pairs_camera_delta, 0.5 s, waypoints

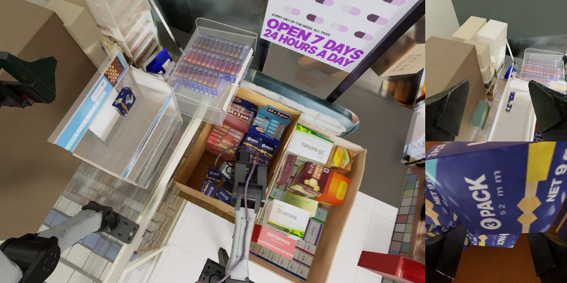R 150 219 1181, 1 33 94, 57 -77 27, 87. L -322 -140 415, 10 -92 38, 100 9 -3, 87. Camera 1228, 0 -30 -95

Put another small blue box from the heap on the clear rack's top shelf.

R: position x=+0 y=+0 z=+0 rotation rx=+0.0 ry=+0.1 rz=+0.2 grip=-12 | L: position x=+0 y=+0 z=+0
